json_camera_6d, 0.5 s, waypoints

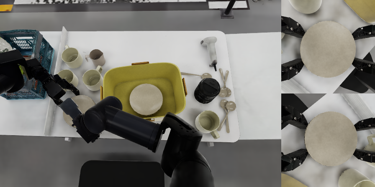R -228 143 851, -17 11 98, 72 -66 20, 59. L -340 34 897, 25 53 81, -72 66 -21, 61. Camera 845, -5 -35 -94
{"right": {"position": [-0.228, 0.143, 0.851], "rotation": [-0.669, -0.743, -0.036, 0.723, -0.661, 0.201], "gripper": 0.059}, "left": {"position": [-0.340, 0.034, 0.897], "rotation": [0.646, 0.533, -0.547, -0.722, 0.660, -0.209], "gripper": 0.061}}

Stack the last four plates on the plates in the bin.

{"right": {"position": [-0.226, 0.137, 0.841], "rotation": [-0.658, -0.750, -0.060, 0.728, -0.655, 0.201], "gripper": 0.033}, "left": {"position": [-0.332, 0.035, 0.888], "rotation": [0.635, 0.532, -0.560, -0.727, 0.657, -0.200], "gripper": 0.034}}
